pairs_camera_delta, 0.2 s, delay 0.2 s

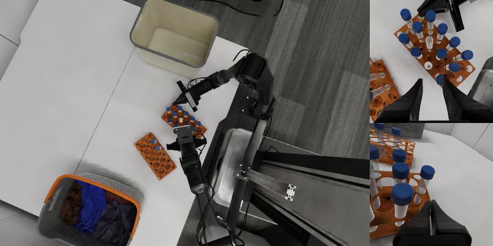R -48 -97 981, -84 43 34, -51 -84 -19, 0. L 2 63 885, -9 -31 95, 99 -15 4, 30. Camera 1033, 1 -12 -99

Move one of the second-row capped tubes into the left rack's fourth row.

R: position x=+5 y=+1 z=+10 rotation rx=+0.0 ry=+2.0 rz=-0.1 | L: position x=+14 y=-5 z=+11 rotation rx=-0.7 ry=+0.7 rz=+2.3 grip=-1
